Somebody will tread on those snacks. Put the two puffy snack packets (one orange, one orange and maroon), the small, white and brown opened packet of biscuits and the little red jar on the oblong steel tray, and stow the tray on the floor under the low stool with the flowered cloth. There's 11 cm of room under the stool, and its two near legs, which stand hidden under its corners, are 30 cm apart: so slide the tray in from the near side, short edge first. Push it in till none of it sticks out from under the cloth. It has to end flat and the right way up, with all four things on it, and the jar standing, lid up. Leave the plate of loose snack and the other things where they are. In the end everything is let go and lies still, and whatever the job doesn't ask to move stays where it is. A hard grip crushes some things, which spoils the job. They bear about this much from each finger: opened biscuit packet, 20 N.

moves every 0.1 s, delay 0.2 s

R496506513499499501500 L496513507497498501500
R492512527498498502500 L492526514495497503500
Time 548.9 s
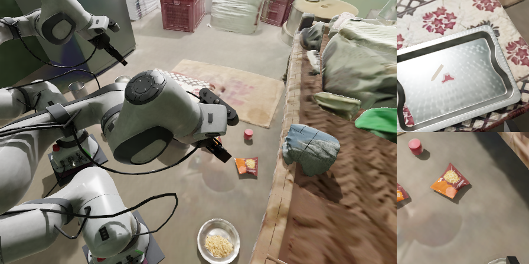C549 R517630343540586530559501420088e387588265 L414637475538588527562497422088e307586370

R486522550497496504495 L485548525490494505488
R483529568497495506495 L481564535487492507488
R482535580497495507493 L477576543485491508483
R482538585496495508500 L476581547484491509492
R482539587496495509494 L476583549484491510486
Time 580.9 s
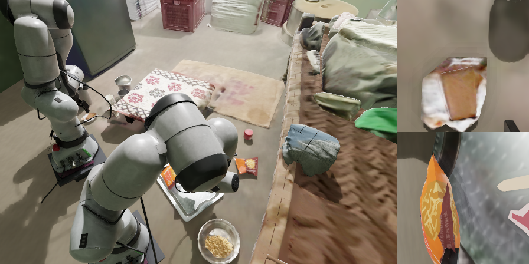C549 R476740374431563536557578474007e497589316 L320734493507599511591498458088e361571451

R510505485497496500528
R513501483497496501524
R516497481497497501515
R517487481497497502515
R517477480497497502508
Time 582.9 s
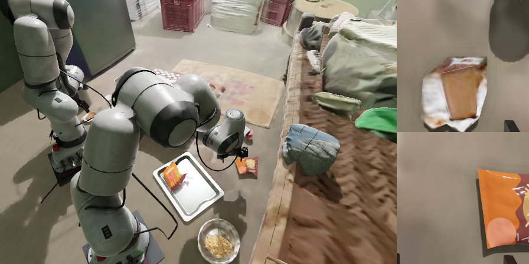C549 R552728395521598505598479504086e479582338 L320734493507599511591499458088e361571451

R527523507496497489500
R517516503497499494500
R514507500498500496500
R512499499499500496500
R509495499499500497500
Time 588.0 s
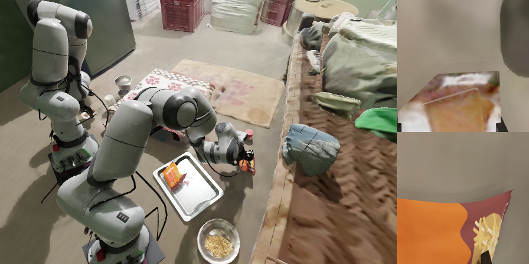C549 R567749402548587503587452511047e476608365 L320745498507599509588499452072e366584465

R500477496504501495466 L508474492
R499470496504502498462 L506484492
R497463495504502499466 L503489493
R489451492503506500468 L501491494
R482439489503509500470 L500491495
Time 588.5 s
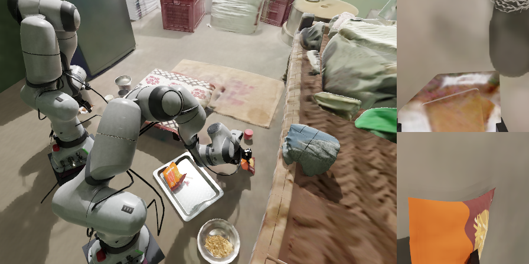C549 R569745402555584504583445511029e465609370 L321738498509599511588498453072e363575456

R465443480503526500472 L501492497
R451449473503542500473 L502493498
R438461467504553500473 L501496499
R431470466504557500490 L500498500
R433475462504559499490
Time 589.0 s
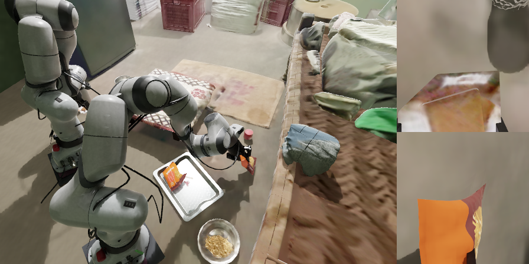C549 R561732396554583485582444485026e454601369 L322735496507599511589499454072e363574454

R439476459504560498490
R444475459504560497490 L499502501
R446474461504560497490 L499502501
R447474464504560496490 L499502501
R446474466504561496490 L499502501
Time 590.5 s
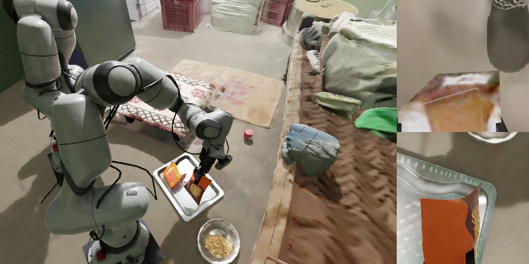C549 R499724361462583459442444440025e441586361 L321735496507599511589499454072e363573453

R485502494501512499490
R491501497501508498490
R496498499501506497490
R498497499501505497490
R499496498501505497490
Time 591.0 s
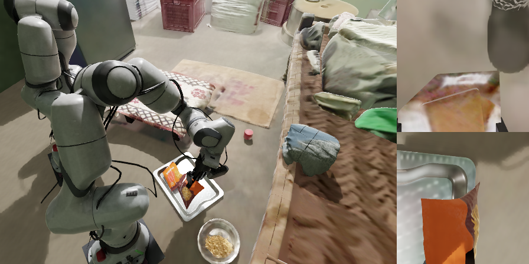C549 R493726359455582464436443448025e443583358 L321736497507599511589499454072e363574454

R499496498501505497490
R498495498502504498490
R498494500502503499490
R498494500
R500495500
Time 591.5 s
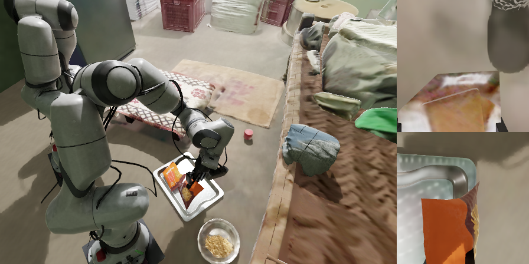C549 R493726359456583466433445451025e443582356 L321736497507599511589499454072e363574454

R501496498
R502498497
R503500497
R502501498
R502501498
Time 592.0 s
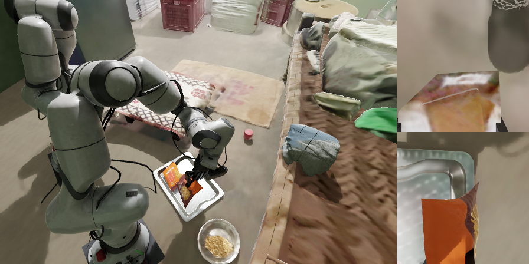C549 R492725359456584469432446450025e444579354 L321736497507599511589499454072e363574454

R502501499
R502501499
R502501499
R502501499
R502501499
R502501499
R501501500
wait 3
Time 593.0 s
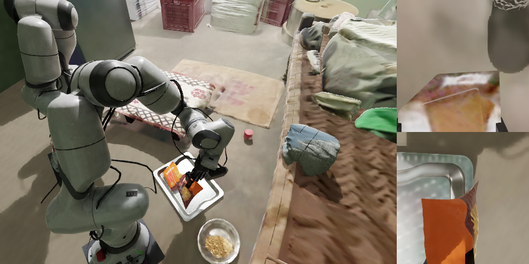C549 R493725358456584468432445450024e444580354 L321736497507599511589499454072e363574454

hold
hold
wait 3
R498513500 L500486500
R498527499 L500473500
R498538500 L508452501
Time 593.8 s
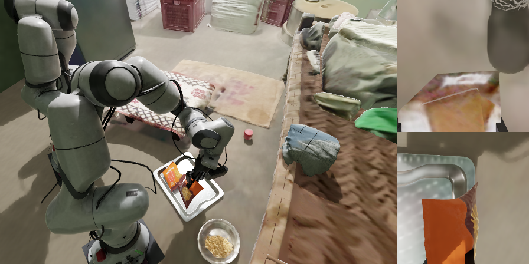C549 R493725359457584467432445450024e444581356 L322735497507599511589499454072e361572451

R499545500 L518435500
R502542500 L539430503502502499500e409463372
R503537501 L559427506503504499500e412471368
R504528504502500500540 L578429511504506499500e424480378
R505521507503500501540 L593428515505507500500e438486389
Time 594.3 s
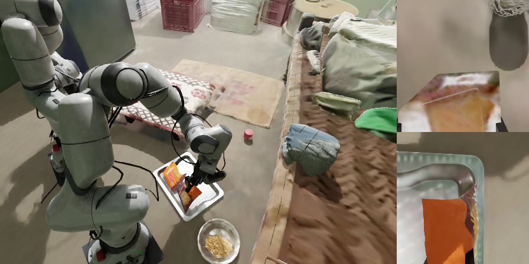C549 R492737357456583465432444452024e446587362 L323722499507600506587497451072e352565434

R508517509504500501540 L604431512506508500500e452492402
R510516510504500501540 L609437507506509501500e466496418
R512516513504500501540 L605450495505508501500e478499436
R514517515504500501537 L595468482503507500500
R515513516503500501529 L583487470500507500500
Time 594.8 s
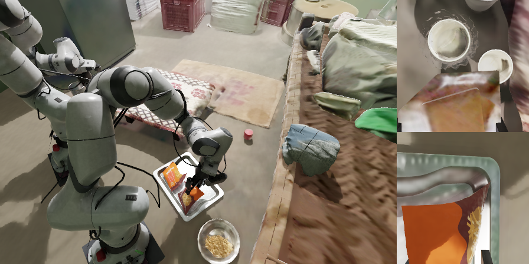C549 R495741359457583465432445452063e448592365 L356703505508599511581499442072e341561414

R515509517503500502520 L577498465498507500500
R515493517503500502512 L575502462498507501500
R515478518503501503500 L575503461498507501500
R515462518503498503500 L575503459498507501500
R515450518504495502500 L575503457498506500500
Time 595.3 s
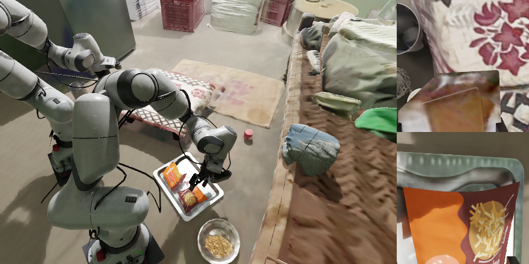C549 R502740365458584466432446451088e450593366 L385700495509599511575500434072e340561406

R527455534509481500500 L573503454498506500500
R537465550514468498500 L571504452499506500500
R546477563517458497500 L568505449499507500500
R553488568518453495500 L567506447499507500500
R557495570518451495500 L565507446499506500500
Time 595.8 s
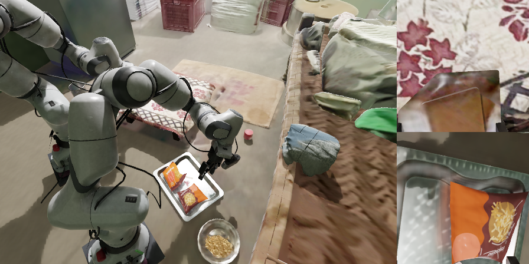C549 R516727379473589465450455426088e451590363 L411699479510599509568500426072e343560407

R560499570518450495500 L565508446499506501500
R565500569517450495500 L565509446499506501500
R568501568517450494500 L566509445499506501500
R569502568517449494500 L566511443499506500500
R568503569517449494500 L565513442499506500500
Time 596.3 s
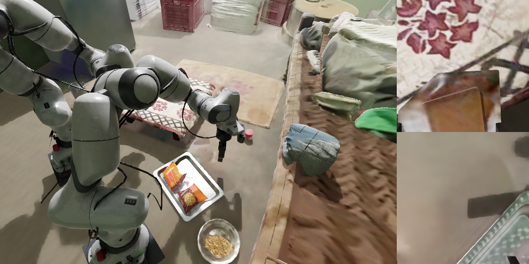C549 R538723406500597477502477403088e456592363 L433699460511599509560500420072e349560408

R567502571517449494500 L564515441498507500500
R568502572517449494500 L563516439498507501500
R566501570516451493500 L562518438498506501500
R564501568516454493500 L562520436498506501500
R554507558514461494500 L560523435499507501500
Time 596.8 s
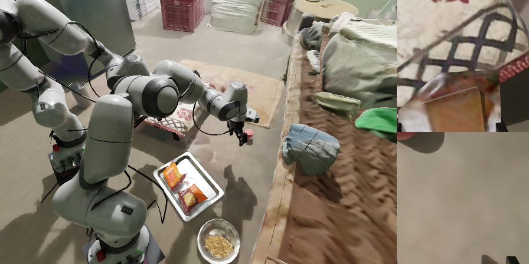C549 R558722427513599500555493417088e468599363 L452700441512599507553500415072e360560410

R545513550513468495500 L559524435499507501500
R531520536509479497500 L558526434499507501500
R521524526507488498500 L557527434499507501500
R513519519505494498500 L555534435499507501500
R508511515505496499500 L552541436499507501500
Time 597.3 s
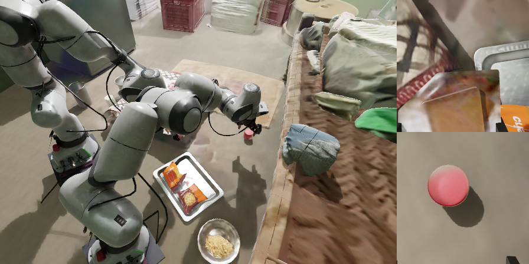C549 R572726441514598516581498441088e481609361 L472704419513599506544500410072e376564412

R506504512504497499500 L544554445499506502500
R505499510504498499500 L537564454499504502500
R506497508504499499500 L528570467
R505498507504499500500 L520573478
R504499505504499500500 L513564487
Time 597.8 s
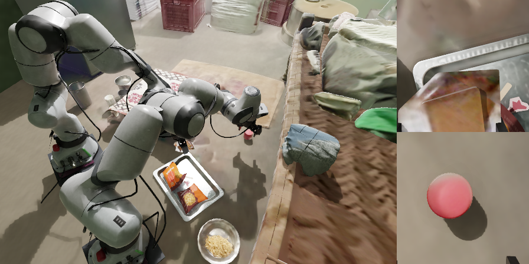C549 R573729443515597517582497443088e483613362 L486717401512599504537500407072e394572413

R503501503503499500500 L508553491
R501501502 L506536493
R499501501 L505522493
R498501502 L503514493
R498500501 L502510492
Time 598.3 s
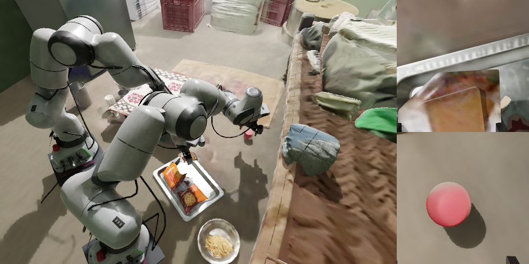C549 R574729444515597521583499444088e484614361 L489733400511599503537499407072e407581413

L500510492
L499511492
L498511493
L499509495
L500505498
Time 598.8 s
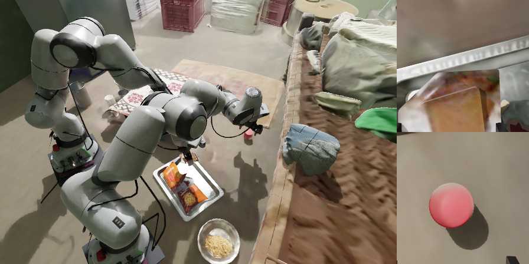C549 R574729444515597521583499444088e484614361 L489734398512599504537500407072e408582413

L501502501
L502499502
L501498502
L500498500
L499498500
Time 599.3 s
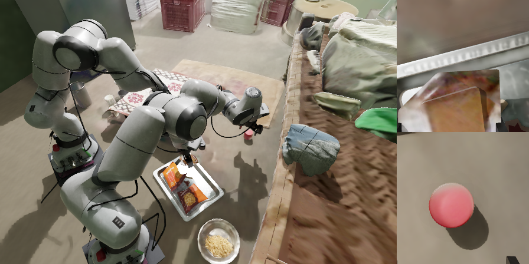C549 R574729444515597521583499444088e484614361 L490735398512599504537500407072e410583412

L498499500
L498499500
L498499500
L498499500
L498499500
L493512503
L488526506
L489538505
L491546503
L495541500
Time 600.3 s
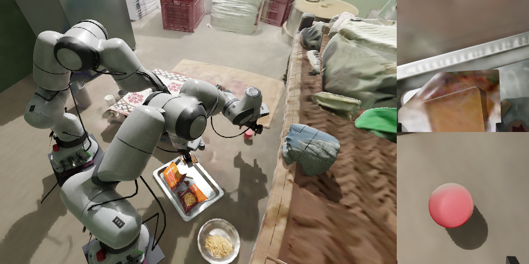C549 R574729444515597521583499444087e484614362 L488739399512599505536500407072e411585412

L500534498
L505524498
L507518499
L507512500
L506508501
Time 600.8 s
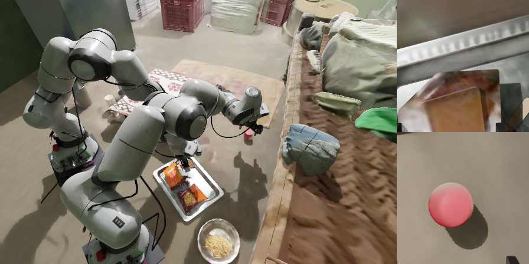C549 R574729444515597521583499444087e484614362 L485751399511599504536499407072e417591411

L505506501501499499514
L505504501501499499514
L504504500501500499511
L504504500
L503504500
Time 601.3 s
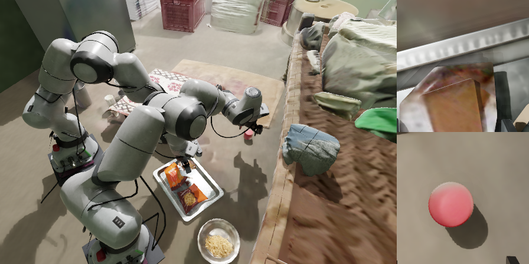C549 R574729444515597521583499444087e484614362 L486752399512599504537500407086e418593410

L502504500
L501503500
hold
hold
hold
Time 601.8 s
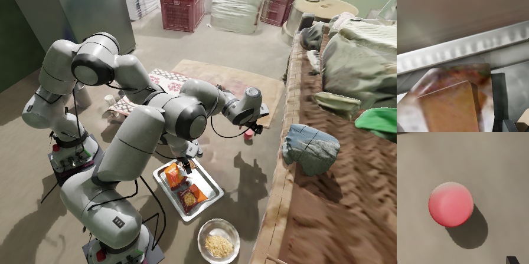C549 R574729444515597521583499444087e484614362 L487753399512599505537500407086e418593409

hold
L499497500
L499495500
L499485500
L499475500
L496457503
L491442505
L475428519500500503500
L461419531499500504500
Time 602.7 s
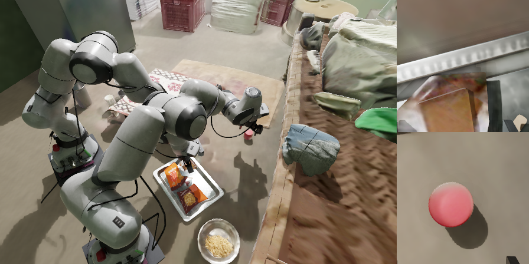C549 R574729444515597521583499444087e484614362 L490744399515599504537498407086e412587411

R505500514 L448416543499501505500
R510500527 L440417549500502505500
R513514531 L435420550500503506500
R515531529 L434422548501503506500
R517549523 L432427547501503505500
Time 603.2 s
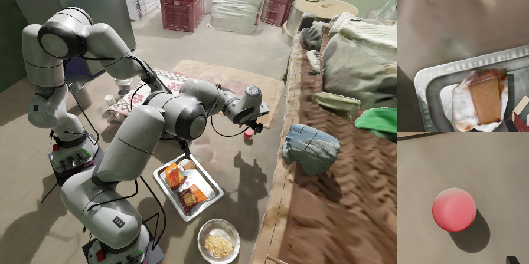C549 R574727448515596522583500444087e485617362 L482720413513599503539497408086e394573415

R518560519 L432431548501503505500
R518558515 L429440551500504504500
R517551512 L428447554499504504500
R515539509 L426457558499503504500
R513529507 L425465559498503504500
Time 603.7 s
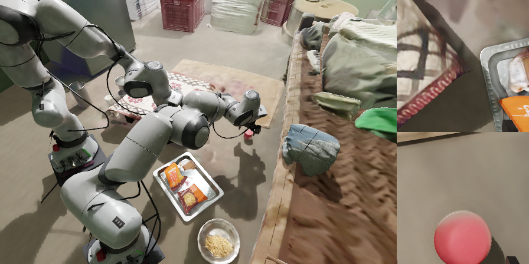C549 R576743454515597521583500444087e487632365 L464696433509600503539500408086e367562411

R511518504499501500460 L426475559498503503500
R510511502499501500460 L427482557497503503500
R508507501499501500460 L427487556497503503500
R507505499499501500462 L428490557497504503500
R506503498498501501471 L429491557498504503500
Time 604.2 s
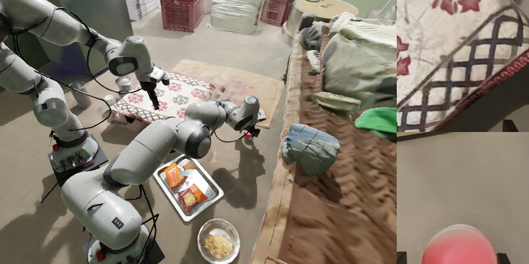C549 R578749456515596522583500444066e489643364 L441687460506600503540500409086e349560407

R505501497498501501480 L431492557498505503500
R505490499499500500484 L432492556498505503500
R505481500499500500484 L434492556497505503500
R498464494499501500484 L439491554497504503500
R492448489 L444490552497504503500
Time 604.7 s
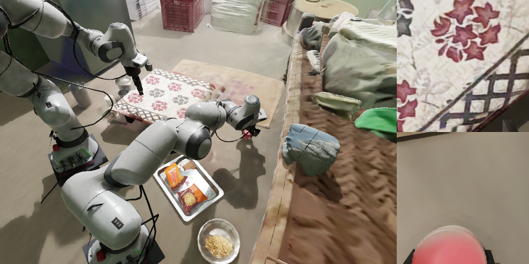C549 R579748456515597521583499444053e489641364 L417685485505600503540501408086e343560407

R475450474499503501490 L453492545497504504500
R470460471499503500490 L470496527496505504500
R451472455499505501490 L475497522496505504500
R436482441499506501490 L480498517496505503500
R424486430499508501490 L480498516496504503500
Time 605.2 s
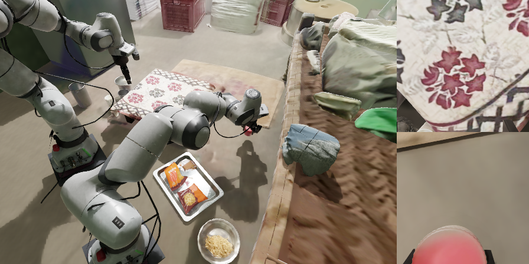C549 R576736451517596521581499441053e485624364 L402682502503600503540502409086e343560409

R411492417498509503490 L483498510496504502500
R401503402496510506490 L488499503496504502500
R395514390494510507490 L493499498496504502500
R394518384494510507490 L495499495497504502500
R397513389495510506490 L495499494497504502500
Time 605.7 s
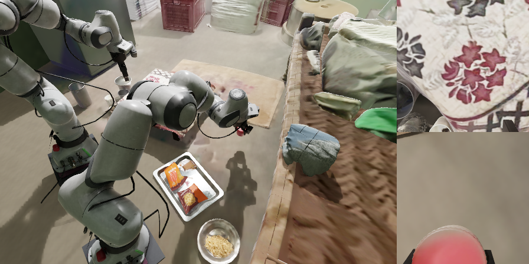C549 R558726437522595523575498434053e474599359 L398682508502600503540502409086e345560412

R405500402497509504490 L495498494497504501500
R415484420501509501490 L496498495497504501500
R422474433503509500490 L498498497498503500500
R428472441504508499490 L500498497
R434473445504507499490 L502499498
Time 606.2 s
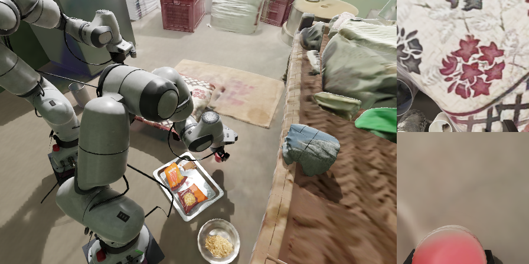C549 R525734400519597513566497425053e464581349 L396682507500600500537500407086e345560412

R444478454504506499490 L503500497
R454483462504506499490 L502500498
R471493478504504499490 L501500498
R487501491503503498490
R499500501503502498490
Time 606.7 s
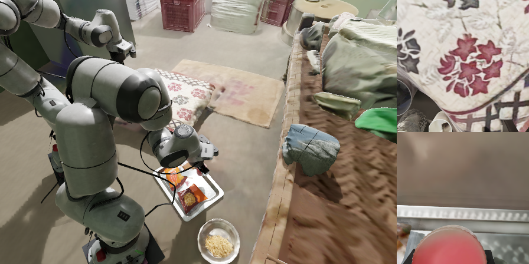C549 R503731380519597512560498420053e457572339 L396681507501600500536499407086e346560412

R505499508503501498490
R506498511503500498490
R506497512503500498490
R505497512503500498490
R505497512503500498490
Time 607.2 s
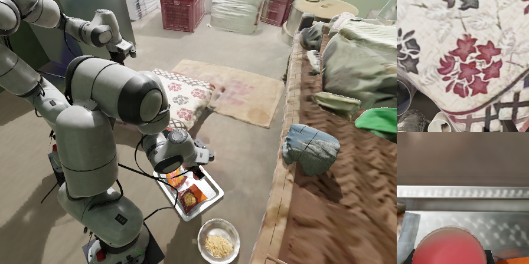C549 R502732377520597512559498419053e458571337 L396681507501600500537499407086e345560412

R505498510
R504500508
R504501505
R502501503
R501501502
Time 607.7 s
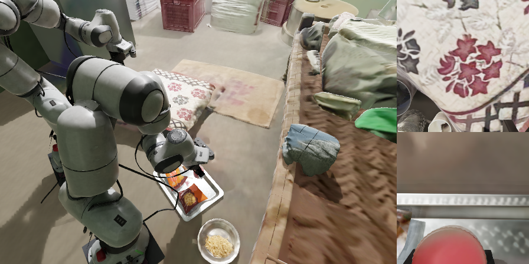C549 R503731380522597515559499419053e459572337 L396681507501600500537499407086e345560412

hold
hold
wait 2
R499513500
R500526500
R500538499
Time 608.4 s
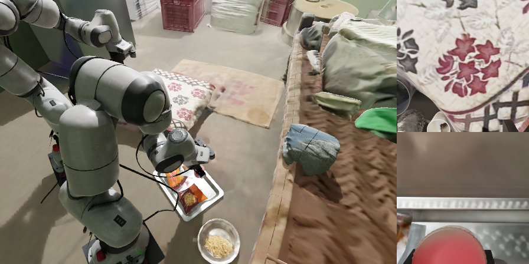C549 R503732381522596515559499419053e462574340 L396681506501600500536499407086e345560412

R502546498
R502542498
R502535500
R502526501
R502519502
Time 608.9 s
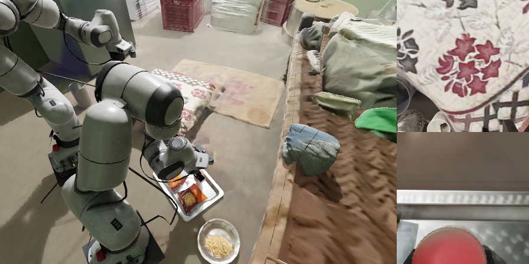C549 R502745380521597515559499419053e470582346 L396681506501600500536499407086e345560412

R503511502
R503506501
R502502500500500500517
R501502500500500501517
R501502499499500501517
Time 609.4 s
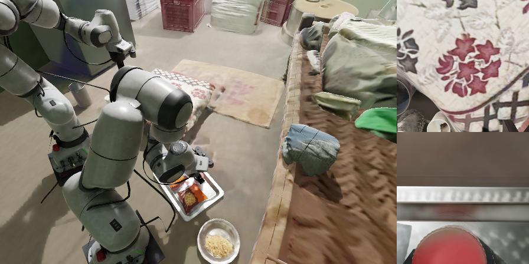C549 R503748380522596515559499419057e474587349 L396681506501600500536499407086e345560412

R501502499499500501510
R501502498
R500501498
R500501498
R500500498
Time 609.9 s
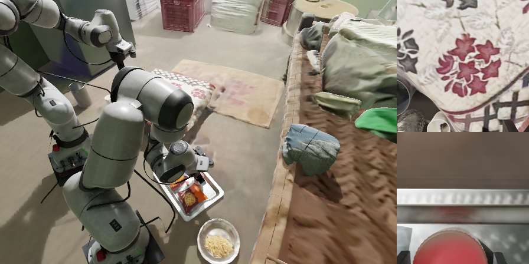C549 R503748381522596515559499419070e474587349 L396681506501600500536499407086e345560412

hold
hold
R501499498
R501497498
R501495498
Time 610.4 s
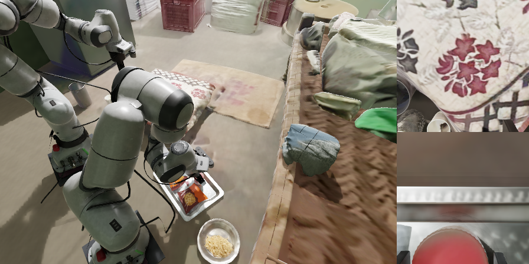C549 R503749380521597514559500419070e474586349 L396681506501600500536499407086e345560412

R501484499
R501474499
R504460495
R506448489500499501500
R517452469499499507489
R527460451499499514489
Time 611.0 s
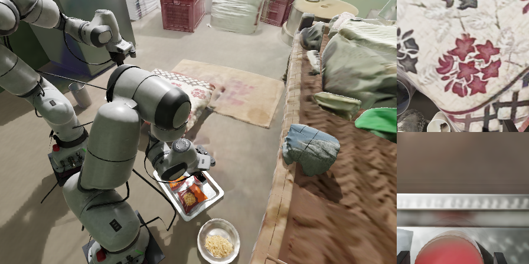C549 R505742380519597514559500419069e473581340 L396681506501600500536499407086e345560412

R536472440499498517486
R541482435498498517494e522482420
R537489441498498516491e518490437
R532492454499498514500
R522494474500498510495
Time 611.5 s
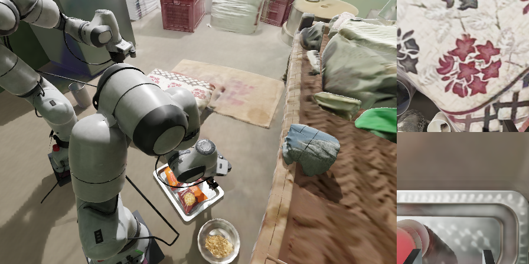C549 R517735362501599512558509419052e475573322 L396681506501600500536499407086e345560412

R513495489501497507500
R504497502501497504500
R499498507501497502500
R497500508
R496500508
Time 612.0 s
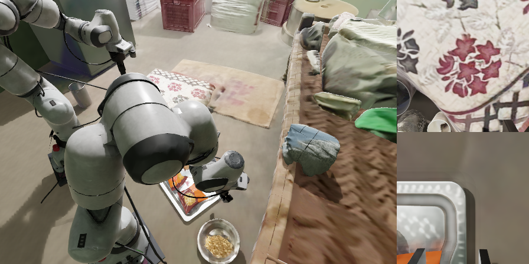C549 R524733352492599511558514420047e478572312 L396681506501600500537499407086e345560412

R497500506
R498500505
R498501504
R499501503
hold
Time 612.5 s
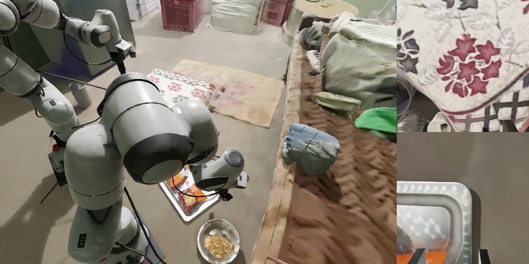C549 R523733354491599512559515420047e478572312 L396681506501600500537499407086e345560412

hold
hold
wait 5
R501512501
R501524502
R502536502500499500500
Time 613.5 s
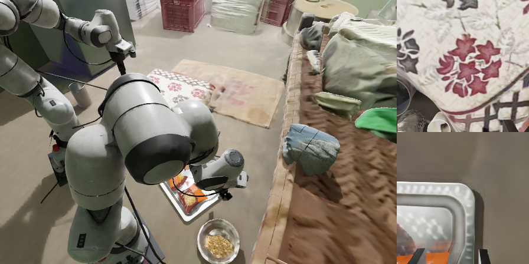C549 R523734354491599512560515421047e481574312 L396681506501600500537499407086e345560412

R503545502
R503544502
R504540503
R504530502
R505522501
